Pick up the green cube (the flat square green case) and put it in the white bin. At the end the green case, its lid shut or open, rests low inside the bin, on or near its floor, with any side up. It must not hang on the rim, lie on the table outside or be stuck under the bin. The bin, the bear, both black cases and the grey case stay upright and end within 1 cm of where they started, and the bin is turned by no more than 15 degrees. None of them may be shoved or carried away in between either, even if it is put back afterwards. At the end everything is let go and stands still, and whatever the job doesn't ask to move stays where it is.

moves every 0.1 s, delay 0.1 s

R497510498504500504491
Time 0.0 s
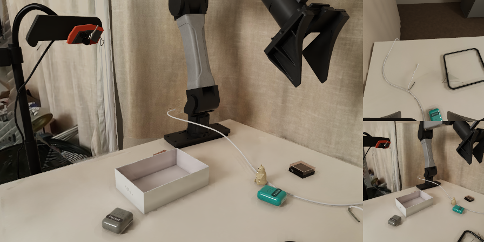C522 R559534380538563432415495448074

R493520497508499508491
R487545494517495518500
R480567492525491528500
R477582491531484532500
R476584491532479532500
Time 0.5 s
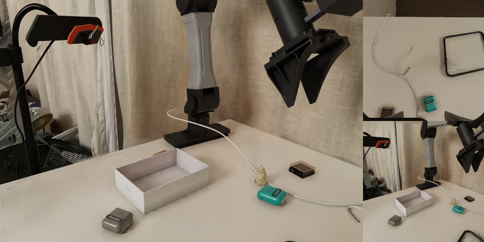C522 R555548378526582448419490443065

R479573491527479524500
R483563493522481517500
R487545496515487510500
R490534499511492507500
R493520501507496504500
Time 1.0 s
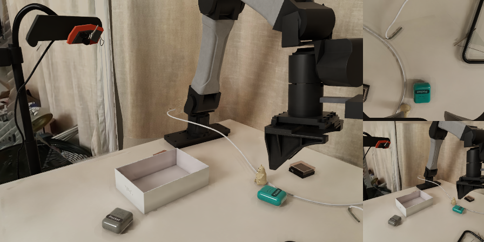C522 R549575376507598482436490424065

R495512501505498502500
R496508501504499501500
R497508501503500501500
R497508502504500501500
R497508502504500501500
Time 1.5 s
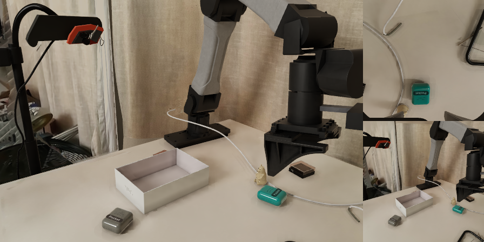C522 R548577375506599484438491422065

R497507502503500501500
R498504502
R499502502
R499501502
R499501502
hold
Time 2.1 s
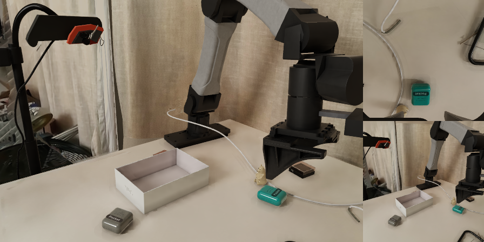C522 R547579375505599486438492422065

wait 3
R501511502503501501500
R502521502505501502500
R502531502507502503500
R503534501507502503500
R503527500505502502500
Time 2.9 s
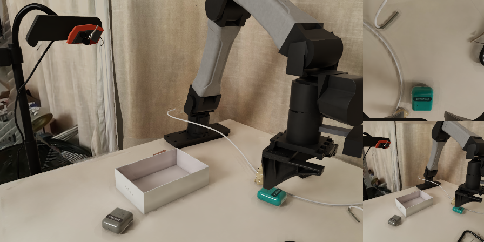C522 R547586376501600493438496422065

R503519499503502501500
R504511498
R504509497
R504506498
R502504500
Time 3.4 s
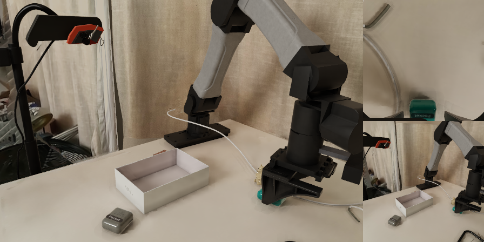C522 R547593376500600497438498422065

R502503501500502500460
R502502501500502500460
R502502501500502500460
R501502501500501500462
R501502501500501500462
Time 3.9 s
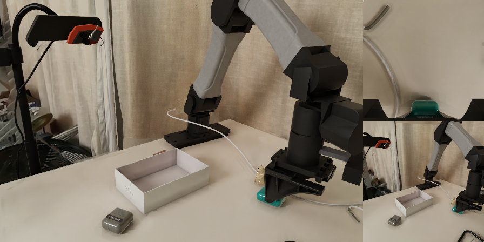C522 R547593376500600498438498422040

R501502501500501501462
R501502501
R501502501
R501502500
hold
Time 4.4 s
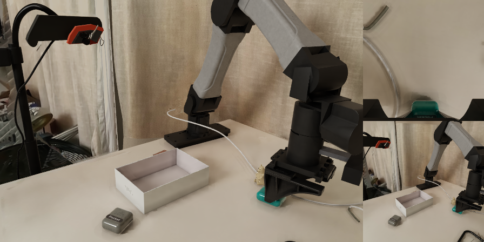C522 R547593376500600498437498422040

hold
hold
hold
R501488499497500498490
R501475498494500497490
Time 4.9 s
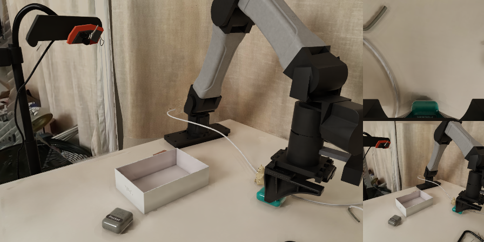C522 R547593376499600497436498423040

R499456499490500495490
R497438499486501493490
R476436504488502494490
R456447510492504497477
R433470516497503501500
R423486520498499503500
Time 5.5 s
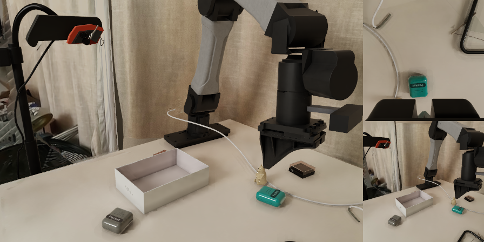C522 R540576376504599486432493427000

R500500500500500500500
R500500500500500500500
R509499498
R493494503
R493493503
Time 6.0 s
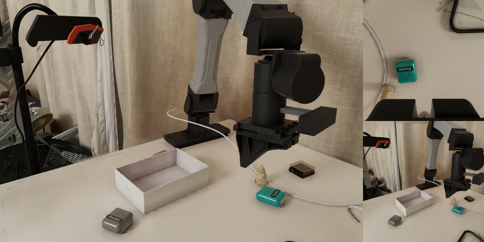C522 R532577378502599489430494429000

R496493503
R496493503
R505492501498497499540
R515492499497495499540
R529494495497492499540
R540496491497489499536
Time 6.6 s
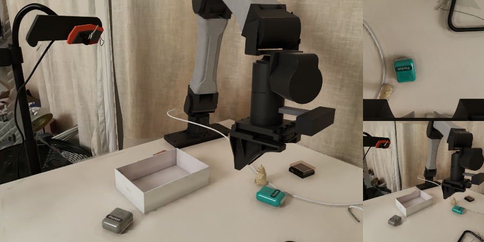C522 R532577378503599489431494428039

R537498488496491499519
R529502489497493499508
R516501492497497499500
R510498492497498499500
R507496493
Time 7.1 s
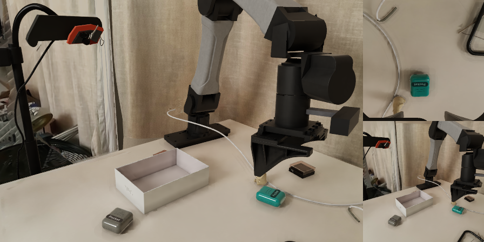C522 R542578377504599488438493422066

R506496493
R506496493
R506496493
R506497494
R504498496
R501500499
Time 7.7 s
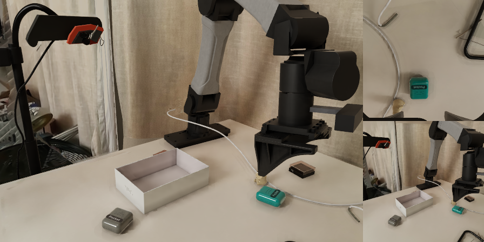C522 R544577376506599486439492421066

hold
hold
R505510499502500501500
R510520498503500501500
R509533499506501502500
R504539502508502504500
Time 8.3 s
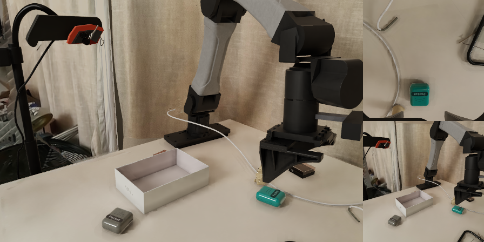C522 R546581374505599487439493421066

R500533503507503503500
R499524503506502503500
R499513503503501501500
R499510502502501501500
R499506501
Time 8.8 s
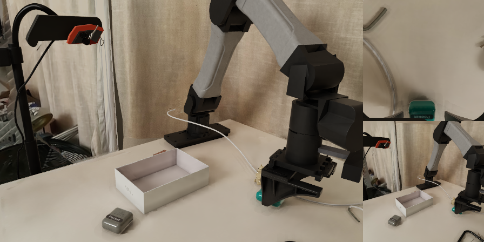C522 R547593375501600495438497421066

R499504503
R499502503501500501460
R499501503501500500460
R499501503501500500460
R498501502501500500462
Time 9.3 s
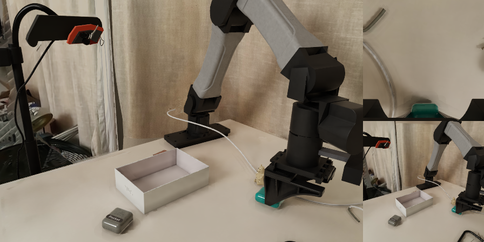C522 R547593374501600495438497422040

R498501502501500500462
R498501502501500500462
R499501502
R499501502
R499501502
R499501502
R499501502
R499501502
R499501502
R499501502
R499501502
R499488501498500499490
R500475500495500498490
R493456501492501496490
R487437501488503495490
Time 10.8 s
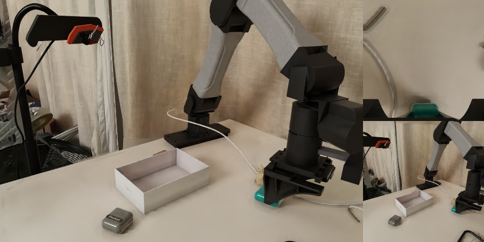C522 R547592375501600495438497422040

R468438503488504496490
R448449506490505498490
R431472513494503501490
R426488517496500502490
R425495518496499503490
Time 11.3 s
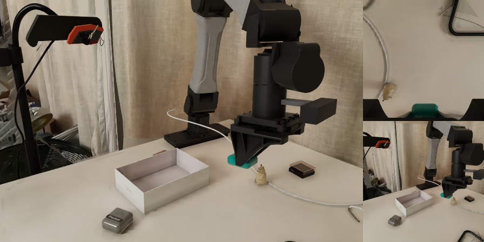C522 R529575379503599486432492428040

R426497515494498504490
R428500512494502504490
R429503513496505504490
R444517510502506502490
R459529508507506500490
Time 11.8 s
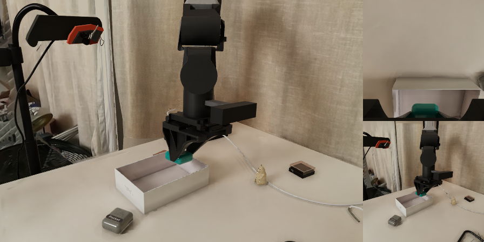C522 R499578387498599485425489435040

R479534503510503499490
R491535504511501498490
R497524501506499499490
R497517499503499499490
R497508499
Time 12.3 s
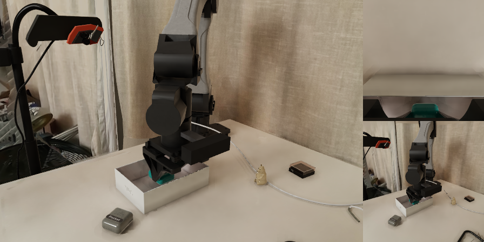C522 R492591389500600498422498438040

R497504498
R497500498
R497500498
R497500498
R497500498
R498500499
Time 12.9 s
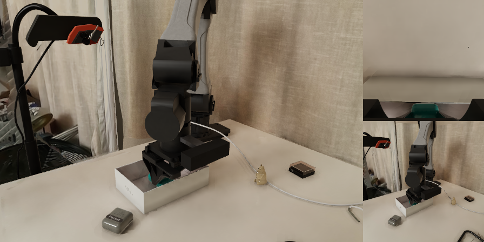C522 R492592389500600499422499437040

hold
hold
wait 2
R500499500500500500518
R500499500500500500518
R500486498496500501517
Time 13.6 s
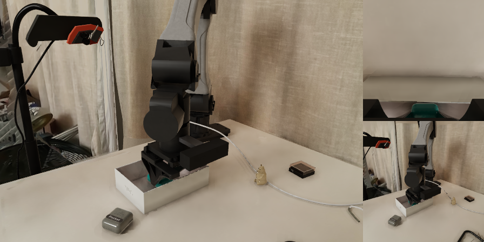C522 R491592388500600498422499437047

R499472498492500502500
R499454497486500504500
R500442497481500505500
R500450498483500504519
R501463501487500503519
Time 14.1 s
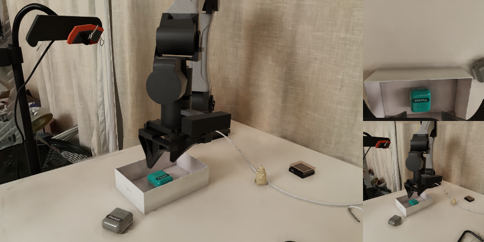C522 R491579387497598483422487438061

R501481502494500501508
R501490503
R501495503
R501495503
R501495503
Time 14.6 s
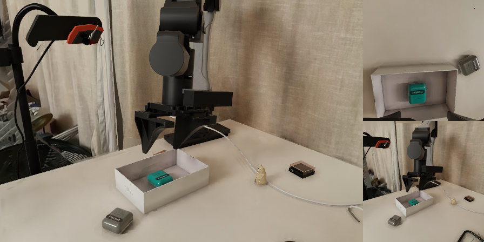C522 R491574387495597476423481440075

R501495503
R501495501
R500496500
R500498500
hold
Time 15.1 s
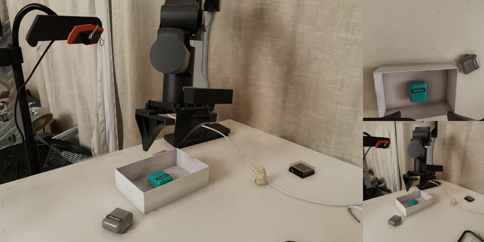C522 R491573388495597476423481440075

hold
hold
hold
hold
hold
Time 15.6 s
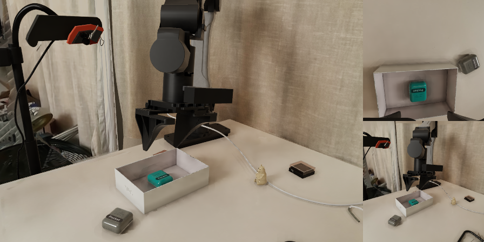C522 R491572388495597475423481440075

hold
hold
hold
hold
hold
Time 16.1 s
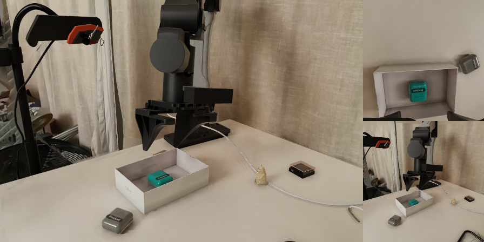C522 R491572388495597475423481440075

hold
hold
hold
hold
hold
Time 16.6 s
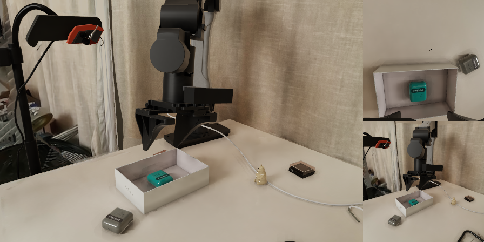C522 R491572388495597475423481440075

done
